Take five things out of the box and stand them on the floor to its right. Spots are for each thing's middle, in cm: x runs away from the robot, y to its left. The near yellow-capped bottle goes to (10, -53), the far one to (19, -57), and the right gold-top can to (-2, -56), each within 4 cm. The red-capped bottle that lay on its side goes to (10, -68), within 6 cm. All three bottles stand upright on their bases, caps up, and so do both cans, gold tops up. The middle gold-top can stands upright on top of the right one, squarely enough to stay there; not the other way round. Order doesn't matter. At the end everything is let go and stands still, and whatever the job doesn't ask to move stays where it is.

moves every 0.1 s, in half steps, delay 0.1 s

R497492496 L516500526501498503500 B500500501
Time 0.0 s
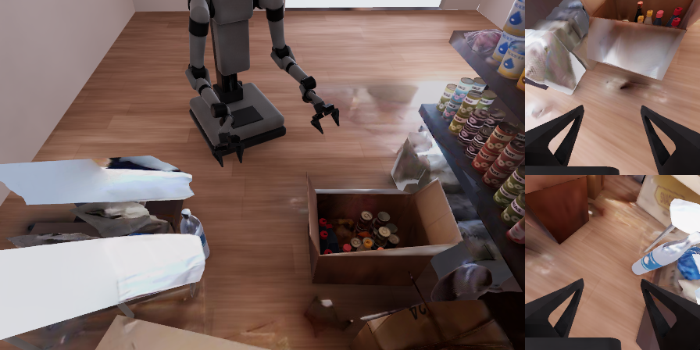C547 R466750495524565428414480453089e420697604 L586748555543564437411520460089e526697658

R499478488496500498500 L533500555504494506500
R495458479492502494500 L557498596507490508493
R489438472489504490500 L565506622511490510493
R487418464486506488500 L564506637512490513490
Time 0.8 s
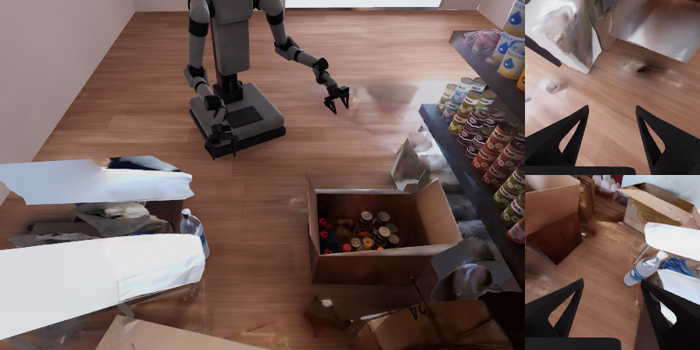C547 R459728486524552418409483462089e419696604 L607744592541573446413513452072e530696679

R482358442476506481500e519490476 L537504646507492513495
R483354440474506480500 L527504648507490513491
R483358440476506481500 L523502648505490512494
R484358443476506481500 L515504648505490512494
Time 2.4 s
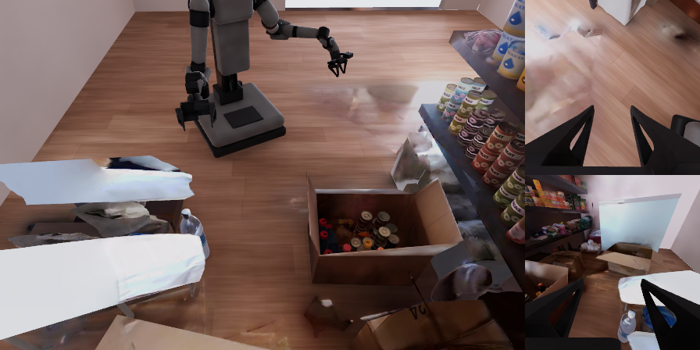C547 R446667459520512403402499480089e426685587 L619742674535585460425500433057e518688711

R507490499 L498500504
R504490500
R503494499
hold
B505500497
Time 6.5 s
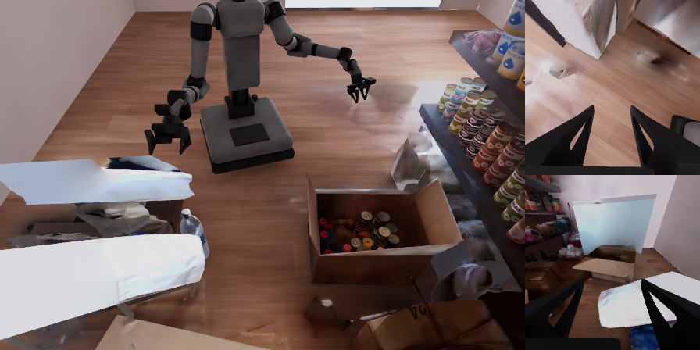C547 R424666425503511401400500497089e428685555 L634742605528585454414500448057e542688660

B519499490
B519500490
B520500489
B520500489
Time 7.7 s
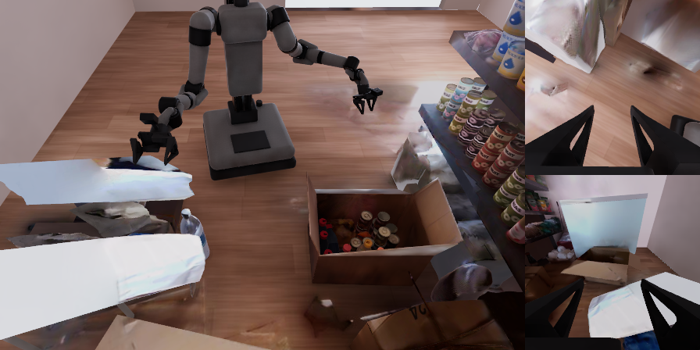C547 R414666414496511401400500504089e428685543 L636742579524585452411500454057e548688639

B520500490
B520499490
B520499490
B520499489
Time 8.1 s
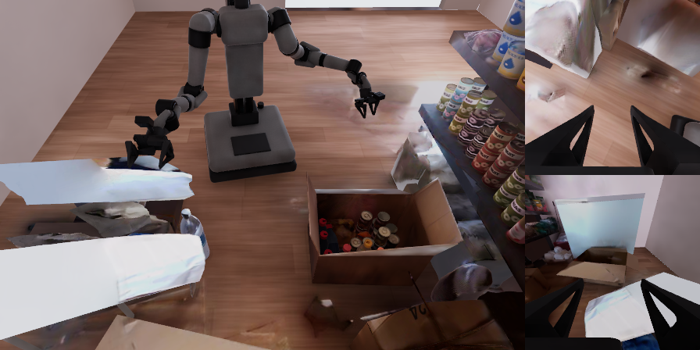C547 R411666410493511401400500507089e427685539 L636742570523585452410500456057e550688633

B519499489
B519500489
B519500490
B520500490
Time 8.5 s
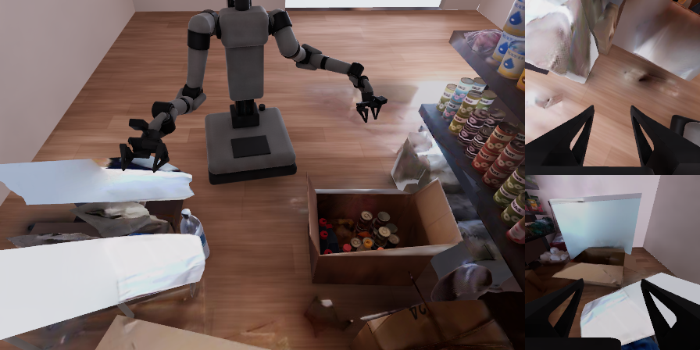C547 R408666407491511401400500509089e427685536 L637742563522585451409500458057e551688627

B520499490
B520499490
B520499490
B519499489
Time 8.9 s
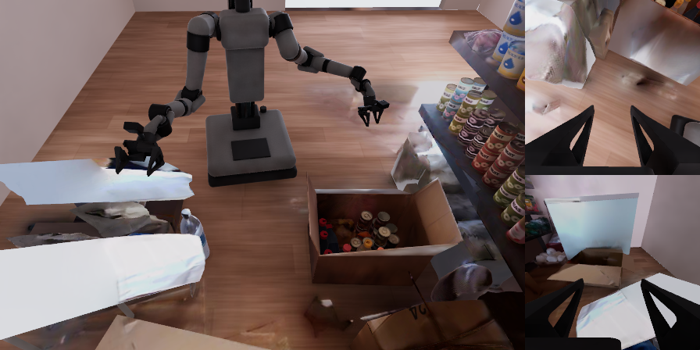C547 R404666404489511401401500511089e426685531 L636742553521585451408500460057e553688620

B519500489
B519500490
B520500490
B520499490
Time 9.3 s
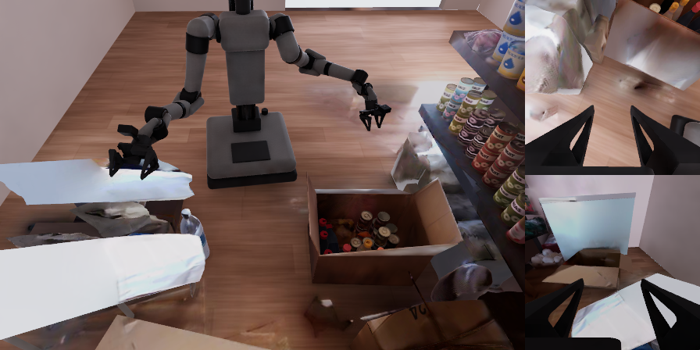C547 R401666401487511401401500513089e425685528 L636742546520585451407500462057e554688614

B520499490
B520499489
B520500489
B519500489
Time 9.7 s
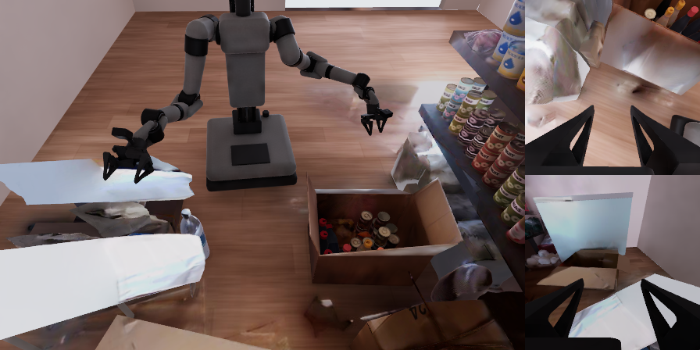C547 R397666397484511402401500516089e425685524 L636742536519585450406500465057e555688606

B519500490
B519499490
B520499490
B520499490
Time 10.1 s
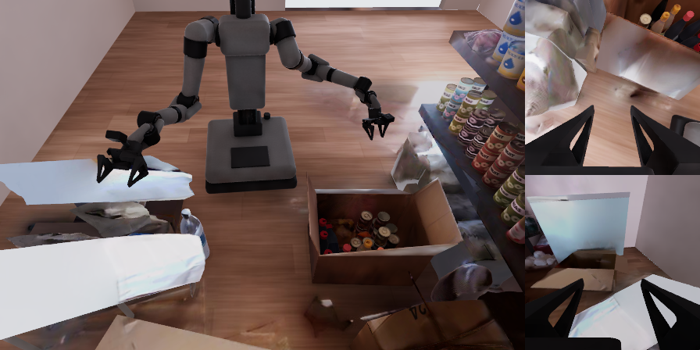C547 R393666394482511402402500518089e424685520 L635742528518585450406500467057e556688600

B520500489
B520500489
B520500489
B519499490
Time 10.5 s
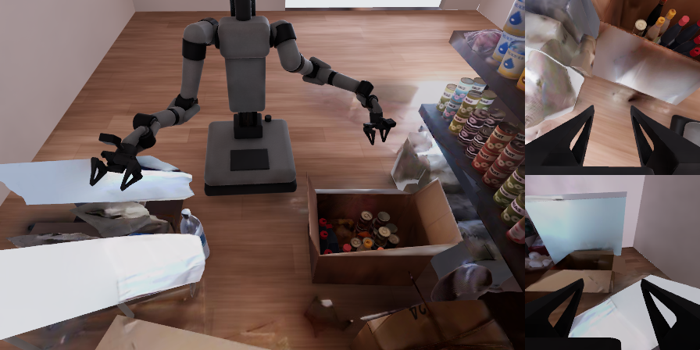C547 R389666391480511403402500520089e423685517 L634742519516585449405500469057e557688593

B519499490
B519499490
B520500490
B520500490
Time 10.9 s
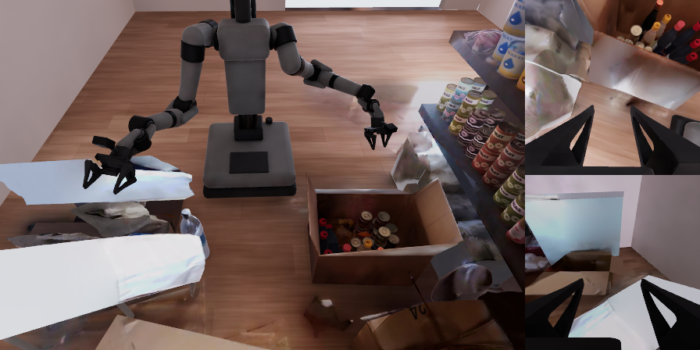C547 R386666389478511403402500522089e422685513 L633742512515585449404500471057e558688587

B520500489
B520500489
B520500489
B519499490
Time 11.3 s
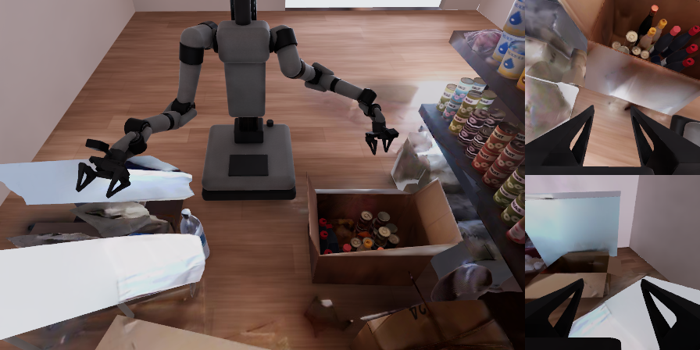C547 R382666386476511404403500524089e421685510 L632742503514585449404500473057e558688580

B519499490
B519499490
B520500490
B520500489
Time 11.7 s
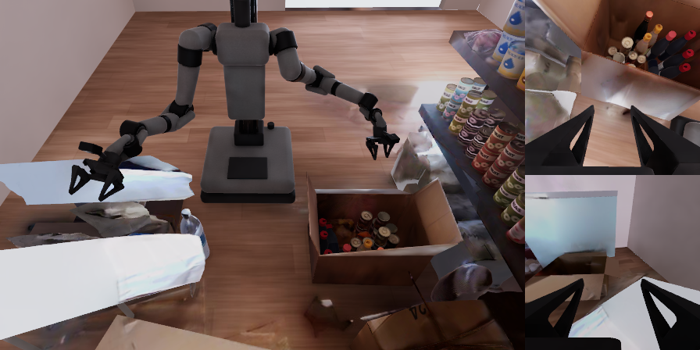C547 R378666383474511404404500526089e420685506 L631742495513585448403500475057e559688574

B520500489
B520500490
B520500490
B520500490
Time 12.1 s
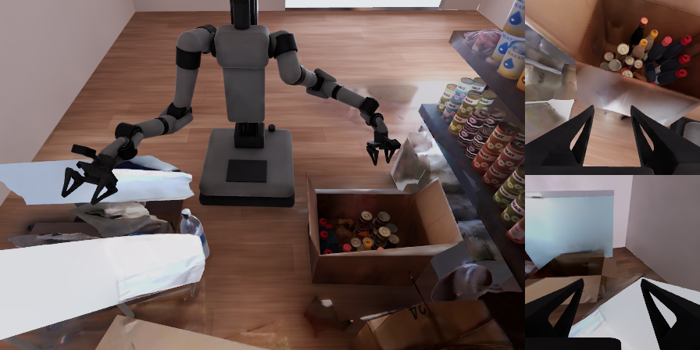C547 R374666381472511405404500529089e418685502 L629742486512585448403500477057e559688567

B519499490
B519499489
B519499489
B519500489
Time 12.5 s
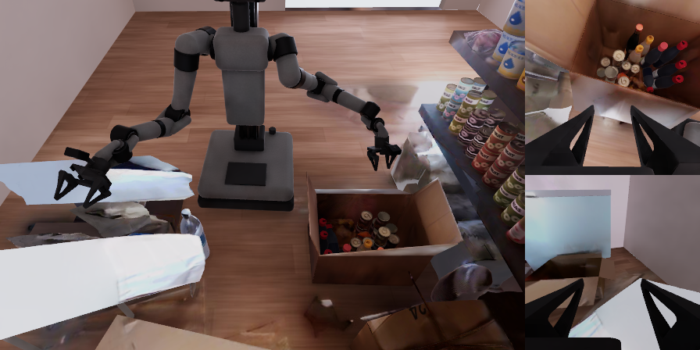C547 R369666378469511406405500531089e417685498 L627742477511585448402500480057e559688559

B520500490
B520500490
B520500490
B520500490
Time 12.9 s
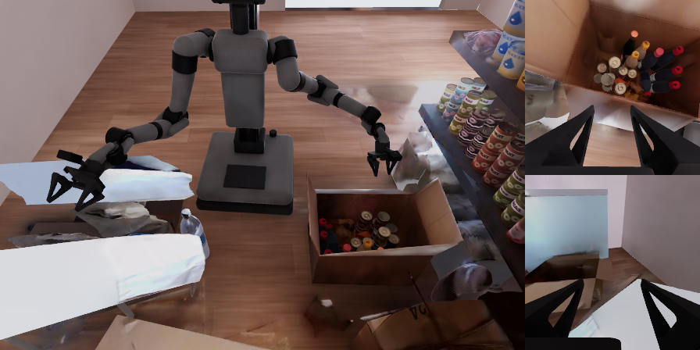C547 R365666375467511406406500533089e416685495 L626742469509585447402500482057e559688553

B520500490
B520500490
B519500489
B519499489
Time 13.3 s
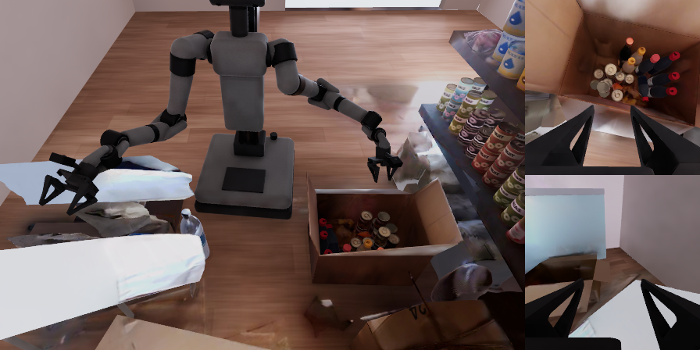C547 R361666373465511407406500535089e414685491 L624742461508585447401500484056e559688546

B519499489
B520499490
B520500490
B520500490
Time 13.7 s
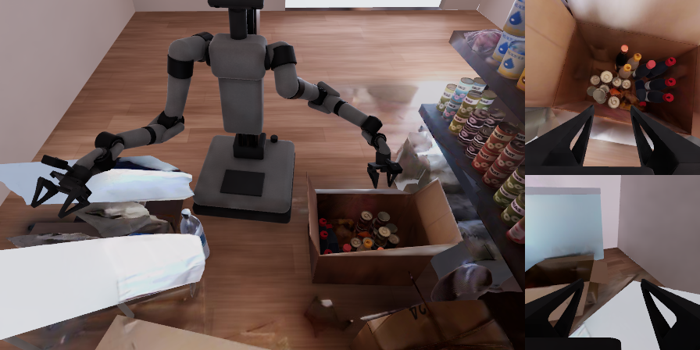C547 R357666371463511408407500537089e413685488 L621742453507585447401500486057e558688540

B520500490
B520500490
B520500490
B519500489
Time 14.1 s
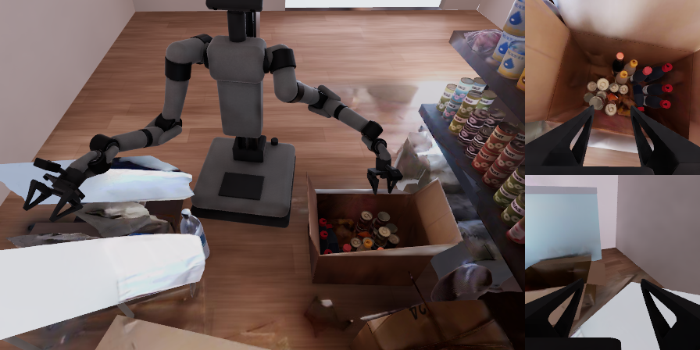C547 R353666368461511409408500539089e411685484 L619742444506585447401500489056e558688532

B519500489
B519500489
B520500490
B520500490
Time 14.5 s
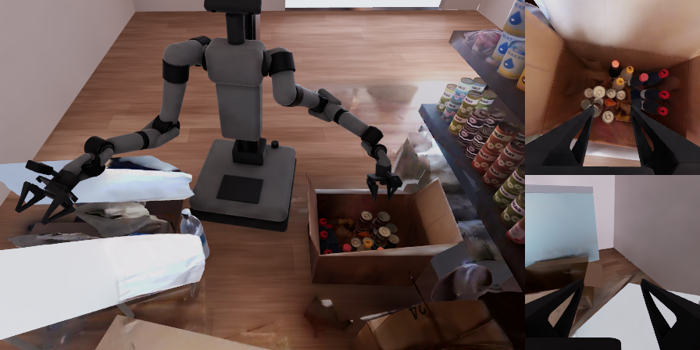C547 R349666367459511410409500541089e409685482 L616742437505585447400500491057e557688526

B520500490
B520500490
B519499490
B519499489
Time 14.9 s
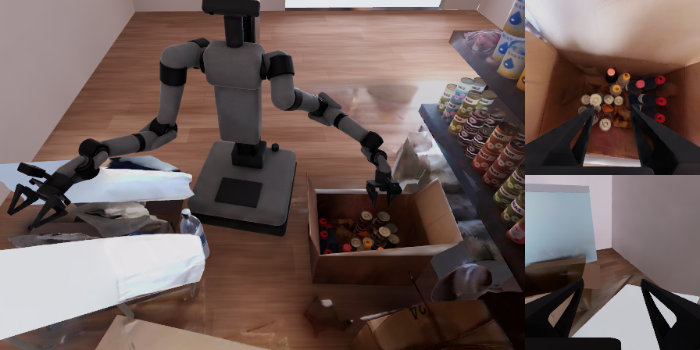C547 R344666364457511411410500544089e408685478 L613742428503585447400500493056e556688519

B519500489
B520500489
B520500489
B515500493
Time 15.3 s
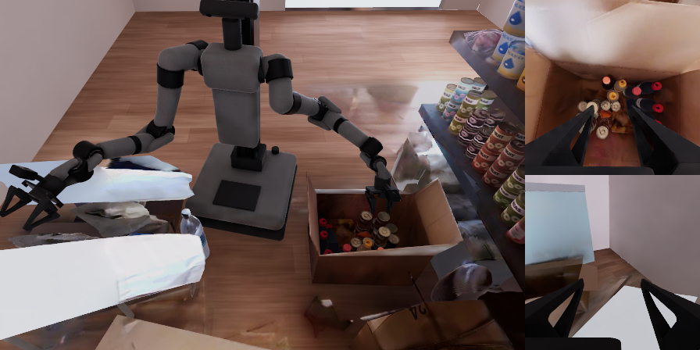C547 R340666363455511412411500546089e406685475 L610742420502585447400500496057e556688513

B510500496
B505500498
hold
hold
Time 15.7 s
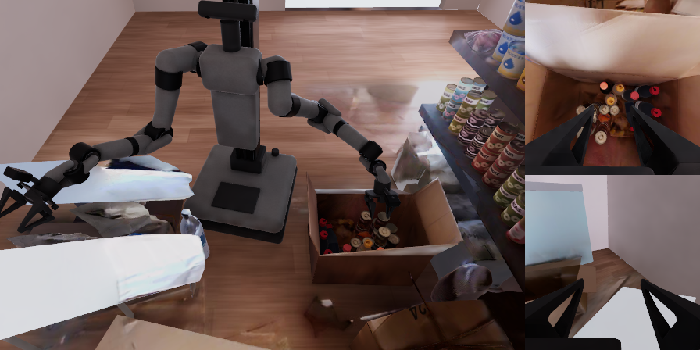C547 R338666362454511412411500546089e405685473 L609742417502585447400500496057e555688509

hold
R500516500e500514500 L500516500e500516500
R500528500e500528500 L500528500e500530500
R500540500e500540500 L502540500e500540500
R500544500e500544500 L500544500e500544500
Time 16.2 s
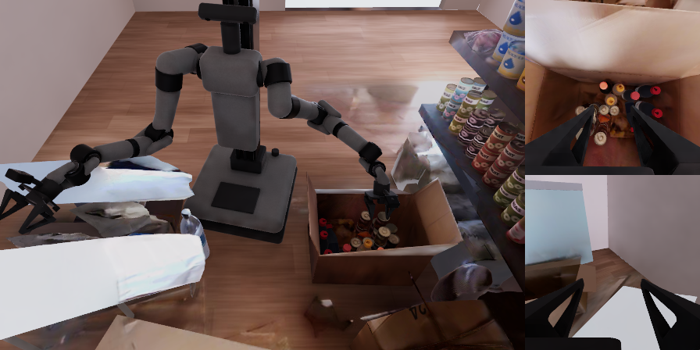C547 R338668362454511412411500546089e405687473 L609744417502585447400500496056e555691509

R500544500e500544500 L500544500e500544500
R500544500e500544500 L500544500e500544500
R500544502e500544500 L500544500e500544500
R500544502e500544500 L500544500e500544500
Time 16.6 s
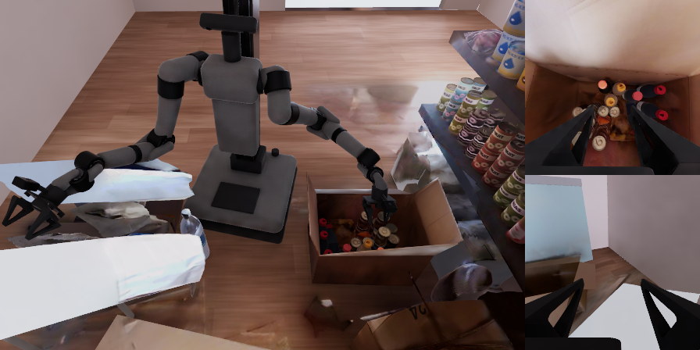C547 R338676362454511412411500546089e405695473 L609752417502585447400500496056e555698509

R500546500e500544500 L500544500e500544500
R500544500e500544500 L500544500e500544500
R498532500e500532500 L500532500e500532500
R498522500e500520500 L500520500e500520500
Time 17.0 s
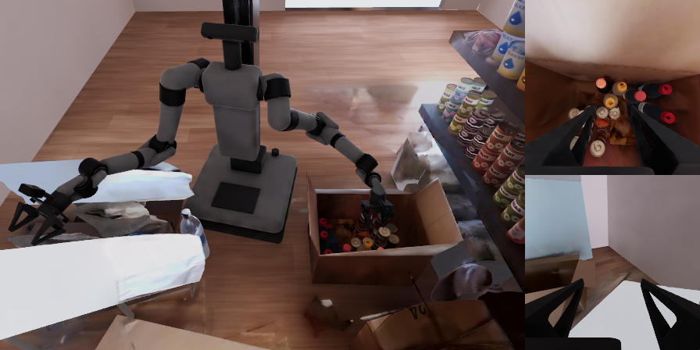C547 R338682362454511412411500546089e405700473 L609758417502585447400500496056e555704509

R500512500e500512500 L500510500e500512500
R500510500e500510500 L500510500e500510500
R500508500e500510500 L500510500e500512500
R500510500e500512498 L500510500e502512501
